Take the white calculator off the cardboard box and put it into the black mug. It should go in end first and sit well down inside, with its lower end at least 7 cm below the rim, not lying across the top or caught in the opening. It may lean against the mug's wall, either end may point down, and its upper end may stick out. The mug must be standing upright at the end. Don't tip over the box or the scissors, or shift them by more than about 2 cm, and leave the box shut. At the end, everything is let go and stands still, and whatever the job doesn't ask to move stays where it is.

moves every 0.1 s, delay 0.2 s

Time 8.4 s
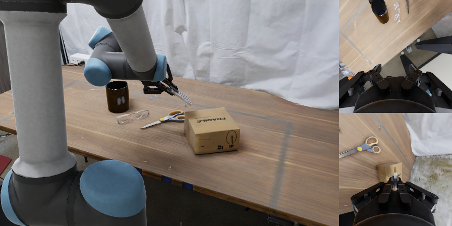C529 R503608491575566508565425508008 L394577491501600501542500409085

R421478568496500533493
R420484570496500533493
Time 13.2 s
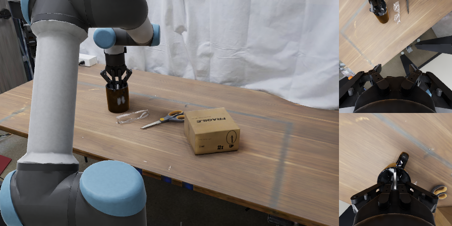C529 R448634543500600500599500512008 L394577491501600501542500409085

hold
hold
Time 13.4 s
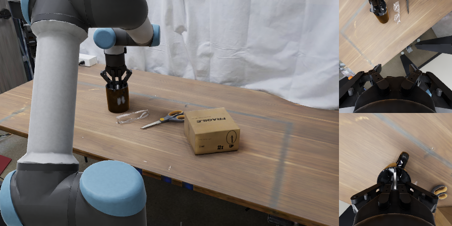C529 R448634543500600499599500512008 L394577491501600501542500409085

R500499500501500500514
R500498500501500500508
R500493500501500500508
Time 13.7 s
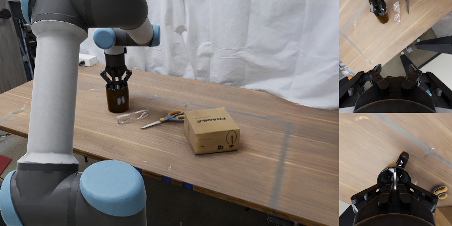C529 R448634543500600499599500512008 L394577491501600501542500409085

R500487500501500500508
R500472500
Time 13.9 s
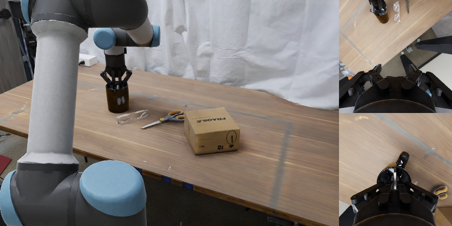C529 R448634543500600500599500512010 L394577491501600501542500409085

R500460500
R500443501
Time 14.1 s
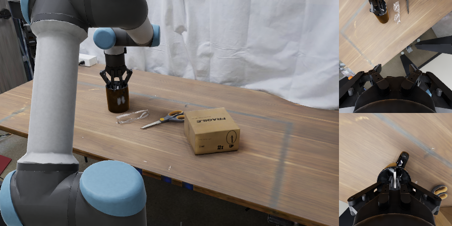C529 R448633543500600500599500512017 L394577491501600501542500409085

R500430501
R500428501
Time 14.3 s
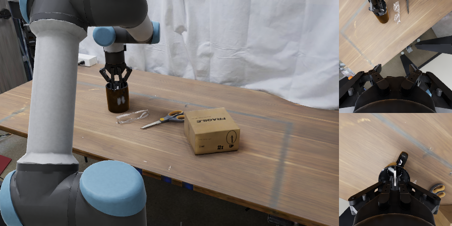C529 R447630543500600500599500512016 L394577491501600501542500409085

R500431500
R500443500
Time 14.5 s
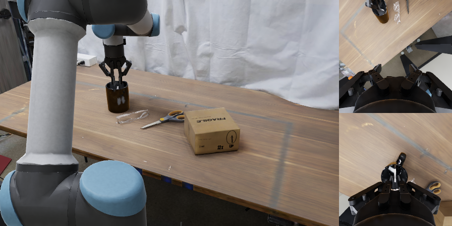C529 R448623543500600500599500512016 L394577491501600501542500409085

R500454500
R500467500
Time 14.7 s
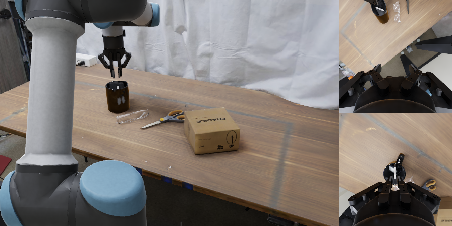C529 R448615543500600500599500512016 L394577491501600501542500409085

R500478501
R500485501
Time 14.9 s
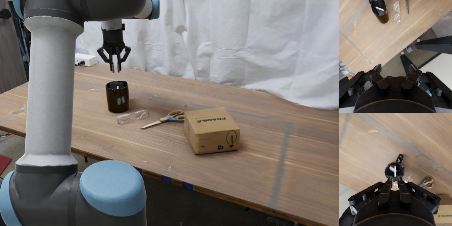C529 R447610543500600500599500512016 L394577491501600501542500409085

R500490501
R500492501
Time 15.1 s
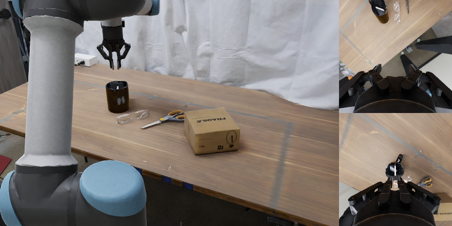C529 R447607543500600500599500512016 L394577491501600501542500409085

R500493500
R500494500
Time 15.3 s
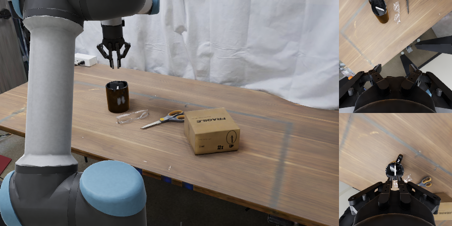C529 R447607543500600500599500512016 L394577491501600501542500409085

R500496500
R500498500
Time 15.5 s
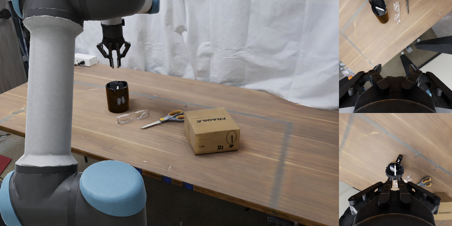C529 R447606543500600500599500512016 L394577491501600501542500409085

hold
hold
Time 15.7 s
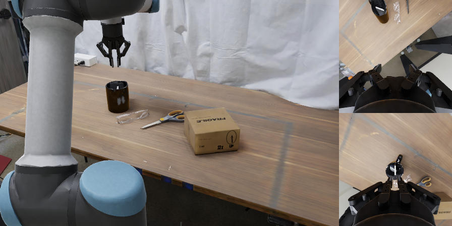C529 R447605543500600500599500512016 L394577491501600501542500409085

hold
hold
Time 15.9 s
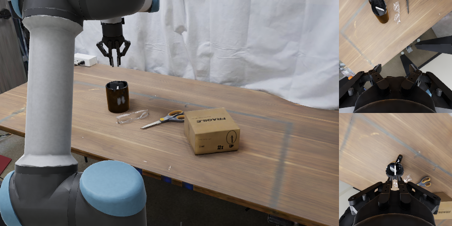C529 R447605543500600501599500512016 L394577491501600501542500409085

hold
hold
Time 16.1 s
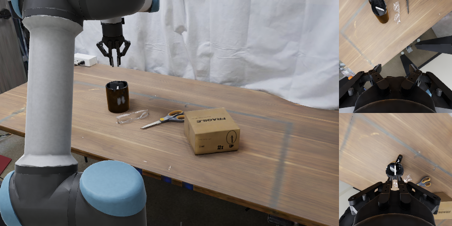C529 R447605543500600501599500512016 L394577491501600501542500409085

hold
hold
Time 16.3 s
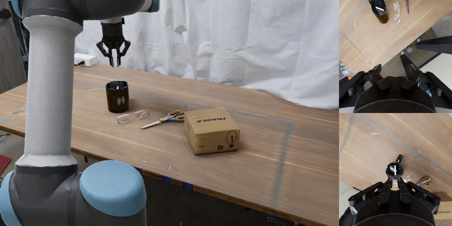C529 R447605543500600501599500512016 L394577491501600501542500409085

hold
hold
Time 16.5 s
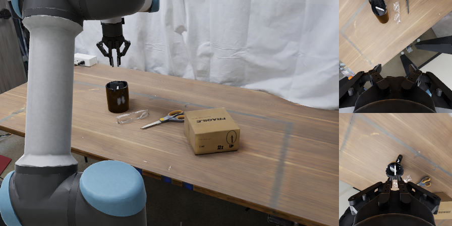C529 R447605543500600501599500512016 L394577491501600501542500409085

hold
hold
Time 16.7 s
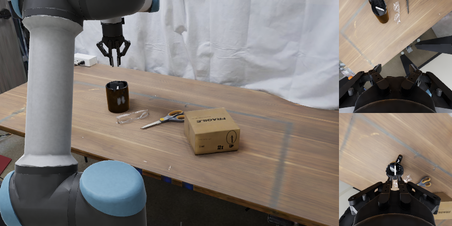C529 R448605543500600501599500512016 L394577491501600501542500409085

hold
hold
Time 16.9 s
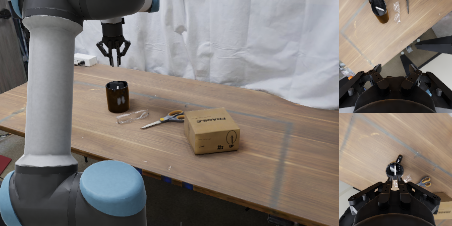C529 R448605543500600501599500512016 L394577491501600501542500409085

done
